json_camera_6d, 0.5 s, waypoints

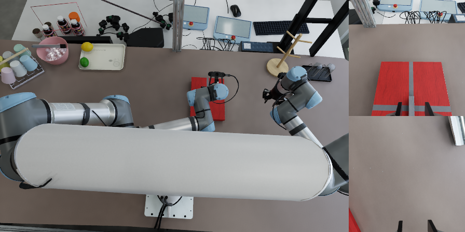R 543 -75 1385, -2 38 92, 88 44 -17, 44. L 218 -163 1446, 2 -17 99, 100 6 0, 39. Camera 1443, 2 -39 -92
{"right": {"position": [0.543, -0.075, 1.385], "rotation": [0.475, -0.809, 0.346, 0.880, 0.445, -0.168], "gripper": 0.044}, "left": {"position": [0.218, -0.163, 1.446], "rotation": [0.063, -0.984, -0.168, 0.998, 0.064, -0.005], "gripper": 0.039}}

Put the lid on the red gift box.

{"done": true}
